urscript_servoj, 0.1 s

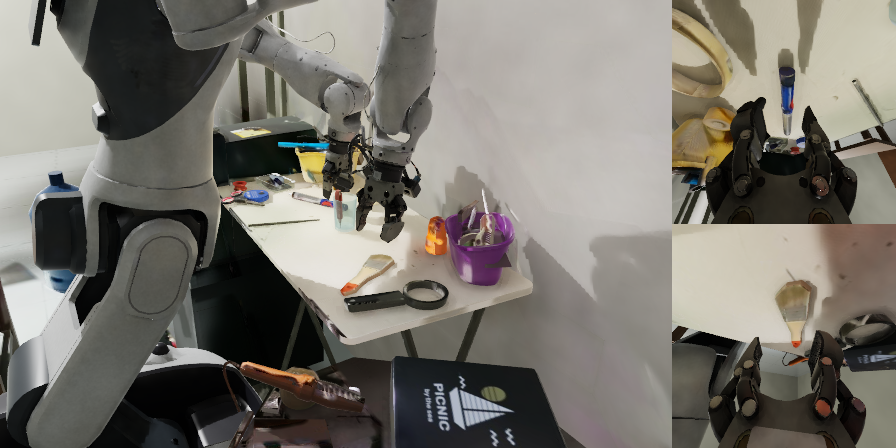R joints 25 -72 -66 -95 51 15 40, 314 -200 72, -24 -3 -97, 40 -91 -7, 66. L joints 16 -72 8 -72 20 -4 -77, 390 119 44, -8 15 -99, -89 -46 0, 45. Camera -223 -1046 536, 43 81 -41, 88 -47 0
servoj([0.4404, -1.2512, -1.1438, -1.6667, 0.8960, 0.2567, 0.6988]) # right
rq_move(115) # right
servoj([0.2731, -1.2518, 0.1416, -1.2633, 0.3440, -0.0688, -1.3393]) # left
rq_move(161) # left

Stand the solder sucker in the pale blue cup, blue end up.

servoj([0.4531, -1.2635, -1.1747, -1.7295, 0.8211, 0.2710, 0.6339]) # right
rq_move(112) # right
servoj([0.2725, -1.2518, 0.1427, -1.2640, 0.3437, -0.0688, -1.3393]) # left
rq_move(164) # left
